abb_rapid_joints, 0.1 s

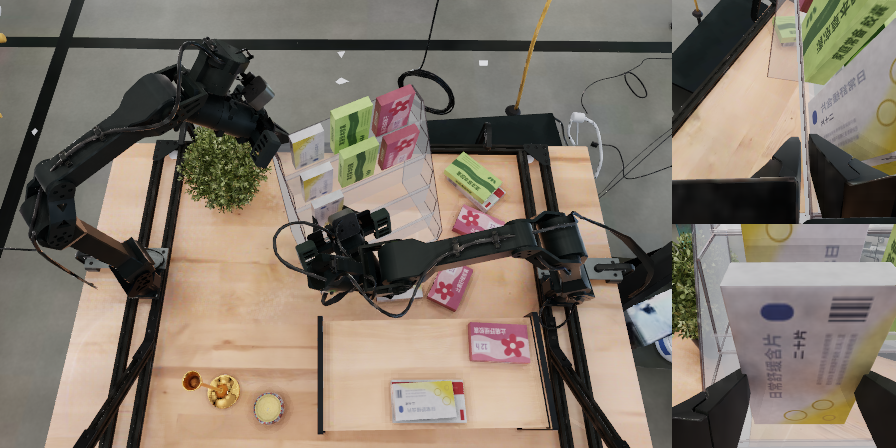R joints 8 117 97 -30 60 48, 87 44 219, 83 41 -38, 44 -90 -1, 53. L joints 41 84 92 -55 19 -1, 195 126 323, 15 -71 -69, -86 -44 27, 3. Camera -291 17 1058, 39 2 -92, 2 -100 -1
T_ROB_R: MoveAbsJ [8.2,117.5,96.6,-30.0,60.4,48.4], vmax, fine, tool0;
T_ROB_R: g_MoveTo 53.1;
T_ROB_L: MoveAbsJ [40.8,84.5,92.1,-55.0,19.4,-1.2], vmax, fine, tool0;
T_ROB_L: g_MoveTo 3.0;

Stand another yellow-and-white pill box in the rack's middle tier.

T_ROB_R: MoveAbsJ [7.0,118.8,94.0,-24.3,59.7,45.9], vmax, fine, tool0;
T_ROB_R: g_MoveTo 46.3;
T_ROB_L: g_MoveTo 0.0;
